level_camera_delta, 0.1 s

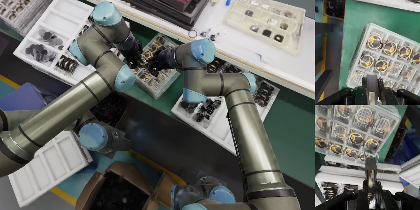R -39 702 374, -59 76 27, -33 8 -94, 16. L -82 730 392, 23 97 1, 33 -9 94, 21. Camera 1000, 0 97 26, 100 0 0

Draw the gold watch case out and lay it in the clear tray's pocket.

R497502501500500500501 L500500500500500500479
